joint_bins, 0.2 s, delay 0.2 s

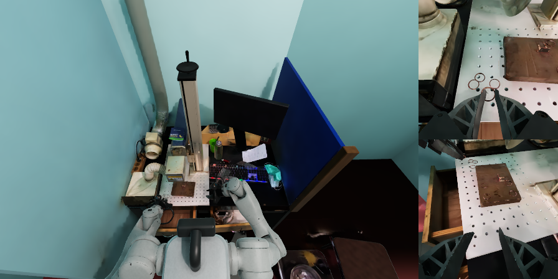R joints -78 -60 69 -110 -12 42 71, 390 -22 85, 19 68 -71, 97 -26 1, 40. L joints 121 -54 -91 -129 -53 44 30, 374 264 40, 70 0 -71, 0 -100 0, 17. Camera -84 -59 1163, 66 2 -76, 0 -100 -2

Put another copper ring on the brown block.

128 128 128 128 128 128 128 126 97 115 155 143 139 127 138 39
